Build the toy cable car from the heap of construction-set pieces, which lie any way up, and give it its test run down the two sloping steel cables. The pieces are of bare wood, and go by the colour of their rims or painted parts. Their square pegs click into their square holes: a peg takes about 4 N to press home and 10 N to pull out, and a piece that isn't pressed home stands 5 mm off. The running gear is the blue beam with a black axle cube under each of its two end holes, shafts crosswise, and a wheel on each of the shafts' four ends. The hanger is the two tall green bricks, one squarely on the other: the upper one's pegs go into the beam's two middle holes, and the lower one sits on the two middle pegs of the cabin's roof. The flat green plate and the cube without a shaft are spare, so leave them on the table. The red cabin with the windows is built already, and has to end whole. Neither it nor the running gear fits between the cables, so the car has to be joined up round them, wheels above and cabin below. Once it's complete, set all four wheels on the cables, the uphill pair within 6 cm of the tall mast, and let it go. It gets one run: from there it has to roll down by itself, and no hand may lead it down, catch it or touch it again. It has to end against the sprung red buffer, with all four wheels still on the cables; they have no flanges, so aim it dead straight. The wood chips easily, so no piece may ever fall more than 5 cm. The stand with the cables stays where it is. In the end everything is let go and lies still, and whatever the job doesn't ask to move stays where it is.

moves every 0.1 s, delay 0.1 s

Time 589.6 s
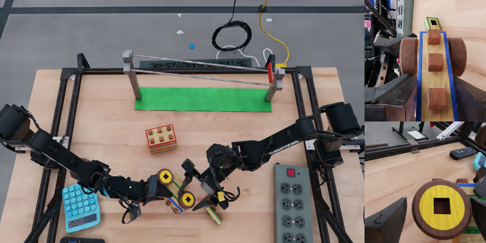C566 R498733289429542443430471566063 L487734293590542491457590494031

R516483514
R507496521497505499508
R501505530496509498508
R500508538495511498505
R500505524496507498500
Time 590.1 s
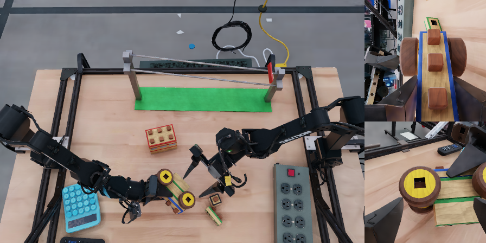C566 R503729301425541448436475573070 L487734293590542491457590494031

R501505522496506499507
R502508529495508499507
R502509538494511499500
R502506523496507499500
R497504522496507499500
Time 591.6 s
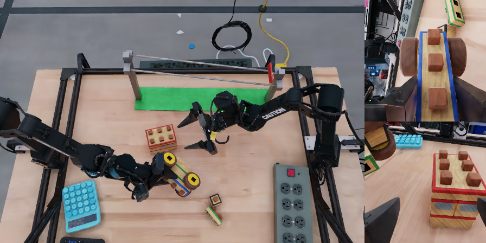C566 R494738347409533476474499597076 L491725307587548495452583472031

R497502509498503501500 L499486519493495502490
L497481524490494503490
L497479528489493503490
L494480527490493503490
L490479526489493503490
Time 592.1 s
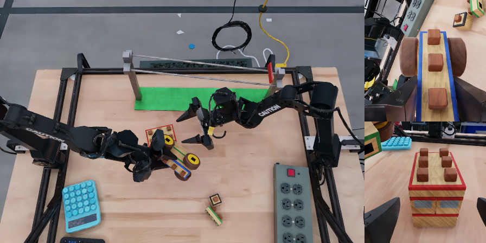C566 R493739349408532478477501597076 L490717318586552496452576456031

L489478525489493503490
L488478524489493503490
L486477525489493503490
L486479523489493502490
L496478524488492501490
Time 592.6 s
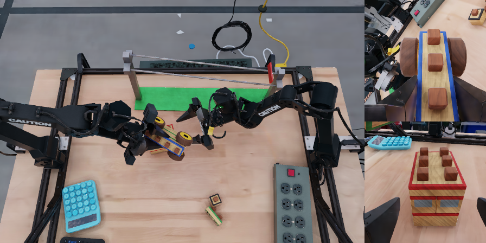C566 R493739349408532478477501597076 L484707330583555497455564437031

L505478525488492502490
L507480522490494502490
L510483523491494501490
L514483525490494501490
L516483528489493501490
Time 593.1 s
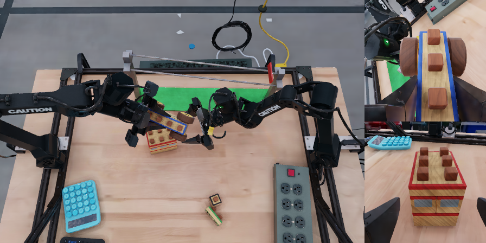C566 R493739349408532478477501597076 L487697341582557497463550422031

L515484529489493501490
L513484531489492501490
L513484531489493500490
L511485533490493500490
L509487534490493500490
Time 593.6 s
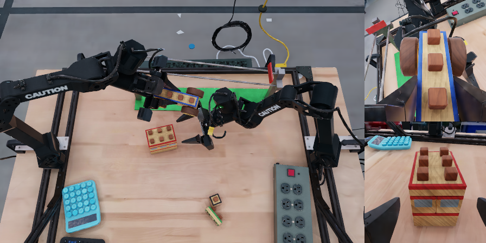C566 R493739349408532478477501597076 L495689358582557497475531409031

L508487533489493500490
L505492520493496500490
L503493522493496500490
L503492528491495500490
L502490534490493499490
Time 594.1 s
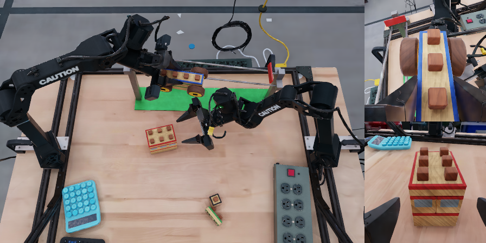C566 R493739349408532478477501597076 L498685370582557497483519403031

L502494522493495499490
L500495518495496499490
L499496518495497500490
L499495518495497500490
L499496514496497500490
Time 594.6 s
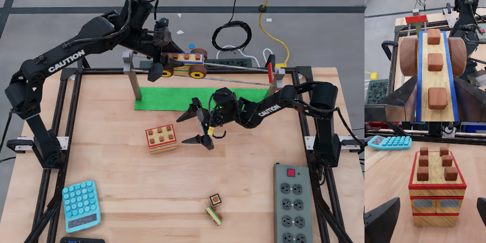C566 R493739349408532478477501597076 L498682382583556497492507401031

L500497510496498499490
L500498508497498499490
L499499507
L499499506498499500490
L500499506
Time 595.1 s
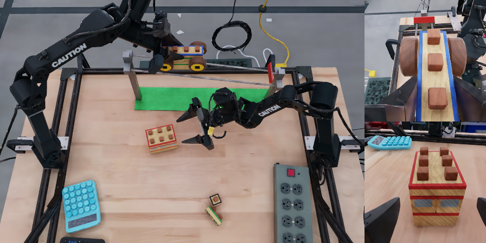C566 R493739349408532478477501597076 L498681387583555497495502400031

L500499505498499500490
L499498504
L499498504498499500490
L500499503
hold
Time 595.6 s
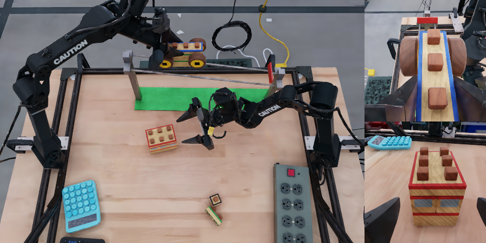C566 R493739349408532478477501597076 L498680390583555497497500400031

hold
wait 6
R489503497
R479505494
R474507493
R474507495
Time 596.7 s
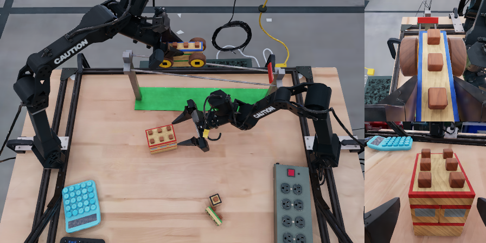C566 R488740347408532477476501597076 L498680390583555497497499400031

R476509495
R476508495
R486505497
R495502499500500499460
R500501501500500499460
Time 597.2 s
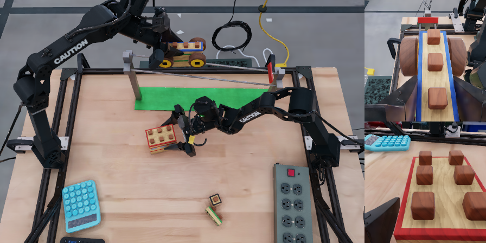C566 R478744345408532478477501597065 L498680390583555497497499400031

R499500500500500500460
R500500500500500500460
R500501501500500500460
R499500500501500500460
R500490500
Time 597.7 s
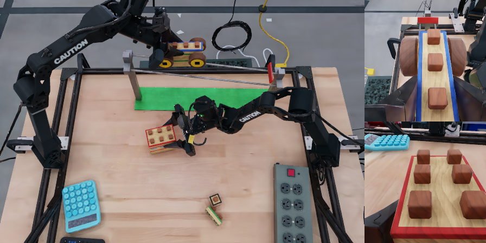C566 R478744345408533478477501597064 L498680390583555497497499400031

R500480500
R500474500
R500472500
R500482500
R500493500
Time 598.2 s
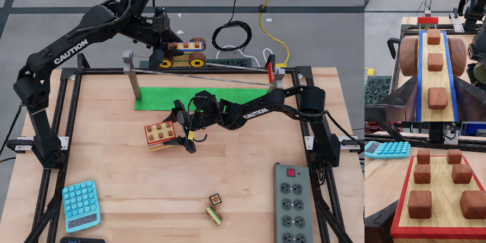C566 R478735345408534478477501597064 L498680390583555497497499400031

R500498501
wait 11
R510497502496506497490
R521493505493513493490
R528494506492517491490
R530496506493517491490
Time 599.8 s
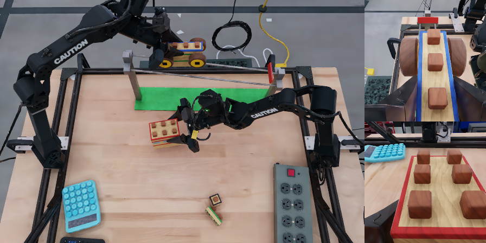C566 R484733346408538486488507599064 L498680390583555497497499400031

R532497507493517492490
R533498508493517492490
R532500508494517493490
R530501510495517494490
R518502514495518494490
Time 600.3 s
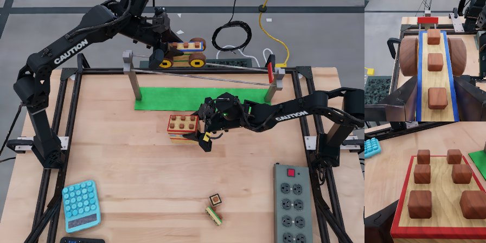C566 R499731350414550508518517597064 L498680390583555497497499400031

R508502518495519494490
R496501522496520495490
R489501524497520496490
R486501525498520496490
R487500524498519497490
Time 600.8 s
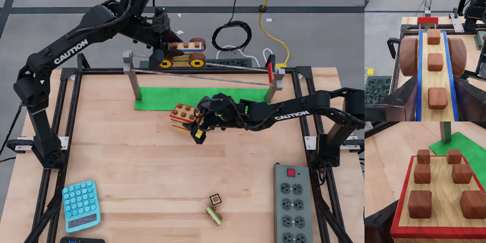C566 R500732360425558532551519584064 L498680390583555497497499400031

R489499524498520498490
R490499522499520498490
R492498522500519498490
R492497521501519499490
R493497519502519499490
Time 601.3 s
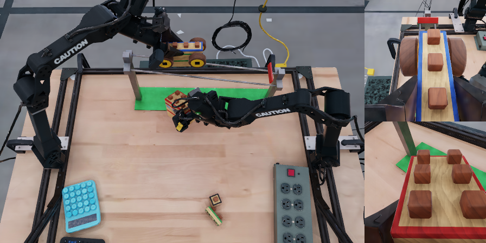C566 R495732371442562553576517563064 L498680390583555497497499400031

R494496519503519500490
R496495518504518500490
R496495517504518501490
R497493516505518502490
R497491515506517502490
